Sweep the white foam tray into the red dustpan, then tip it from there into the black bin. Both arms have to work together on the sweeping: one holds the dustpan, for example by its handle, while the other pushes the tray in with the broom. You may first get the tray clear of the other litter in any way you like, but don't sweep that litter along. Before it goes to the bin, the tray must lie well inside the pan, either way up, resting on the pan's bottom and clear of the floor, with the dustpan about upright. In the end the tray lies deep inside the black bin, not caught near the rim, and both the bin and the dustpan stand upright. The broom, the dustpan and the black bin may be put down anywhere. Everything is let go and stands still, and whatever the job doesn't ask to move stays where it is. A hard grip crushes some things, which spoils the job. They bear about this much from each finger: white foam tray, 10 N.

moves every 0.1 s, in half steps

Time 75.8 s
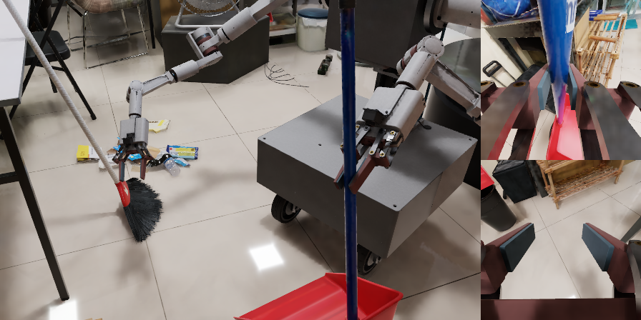C535 R423701512504557418402519508060e479651643 L547609387443545431432521570019e657626418 E500565

L493496513506500506490
L493496513506500506490
L490498519510500504490
L489498520511500505490
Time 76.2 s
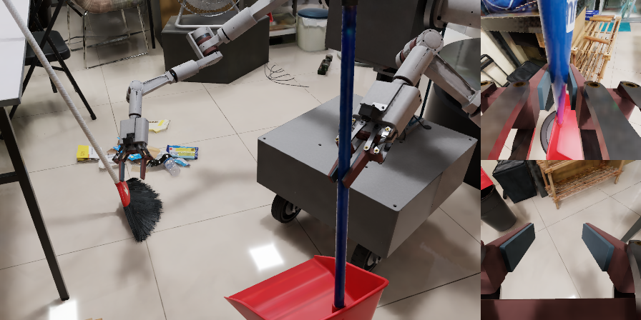C535 R423701512504557418402519508060e479651643 L545609391442548434431513571019e653627420 E500565

L492496517507500507490
L492496514506500506490
L493498513507500504490
L496498510506500503490
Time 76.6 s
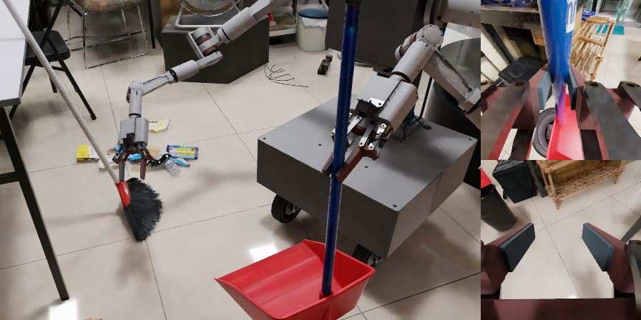C535 R423701512504557418402519508060e479651643 L543609394440550437431507572019e651628421 E500565

L496498510504500504490
L495496509504500504490
L495498509504500504490
L496498507503500503490
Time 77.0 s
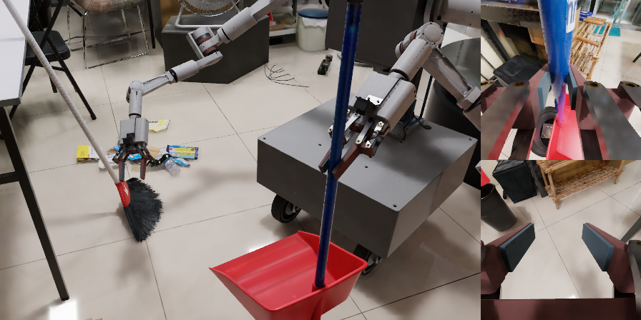C535 R423701512504557418402519508060e479651643 L542608396438550439431502572019e649629422 E500565

L499498507504498501490
L499498507503498503490
L496498507503500503490
L496498507503500503490
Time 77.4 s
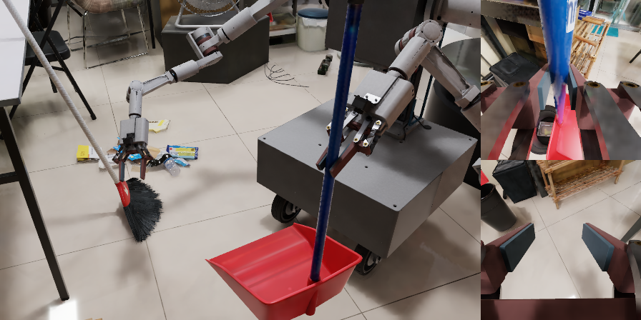C535 R423701512504557418402519508060e479651643 L541608398438551441431499572019e648629422 E500565

L497498506503500503490
L497498506504500504490
hold
L499498504
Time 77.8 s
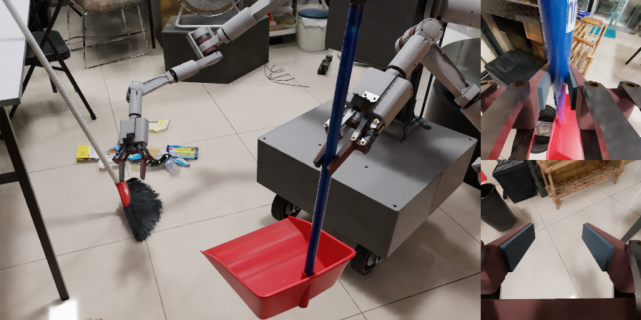C535 R423701512504557418402519508060e479651643 L540608399437552442431496572019e648628421 E500565

L499498507501500501490e511480483
L499498507504500504490e515474478
L499496504503500503490
R499504501e504494499 Le515480490
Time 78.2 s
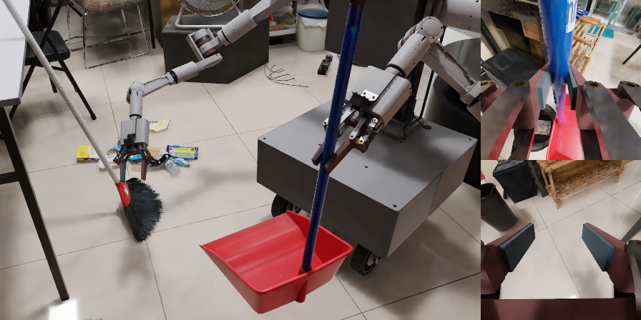C535 R424702513505557418402520508060e479653644 L539608401436553444431493572019e650623417 E500565

Re506486497 Le517480494
R500496500e506486497 L503498497
Re507486496
R501494501 L503496497e497506509
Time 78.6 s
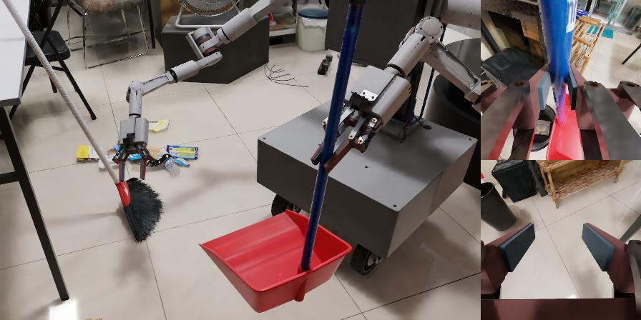C535 R423702513504557418402519508060e479651644 L539608400436553444431493572019e652620415 E500565

Le492514511
hold
hold
hold
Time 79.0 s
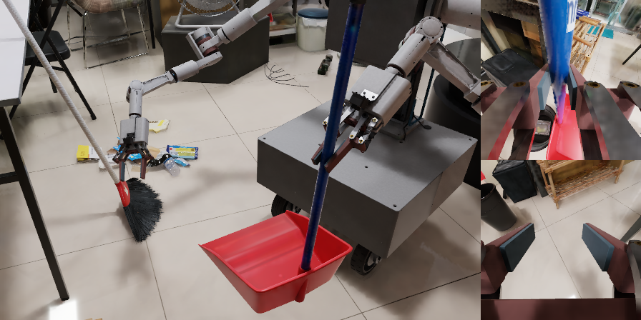C535 R423701513504557418402519508060e479651644 L539608400436553444431493572019e652621416 E500565

Le495508509
Le495508509
Le496508507
L490514502e500506503
L463550506501502501490e495536520
L434600514503504503490e490572545
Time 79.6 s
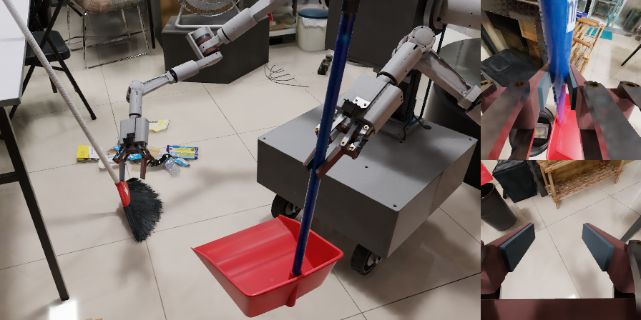C535 R423701513504557418402519508060e479651644 L534614401435551444432492573019e651626420 E500565

L413652533501508501490e487604571
L406694560500512500490e493622596
L411720592499516499490e500628619
L428736625497520494490e510624634
